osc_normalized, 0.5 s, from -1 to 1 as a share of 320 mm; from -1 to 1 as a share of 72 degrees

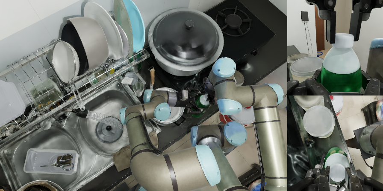R 211 -239 264, -3 -7 -100, -94 34 0, 31. L 206 -248 181, -55 -79 -25, -82 57 0, 74. Camera 75 230 1264, 29 -20 -93, -57 -82 0

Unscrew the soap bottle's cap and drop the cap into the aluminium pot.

[-0.001, -0.002, 0.047, 0.001, -0.003, 0.216, 0.99, 0.000, 0.000, 0.000, 0.000, 0.000, 0.000, 0.23]
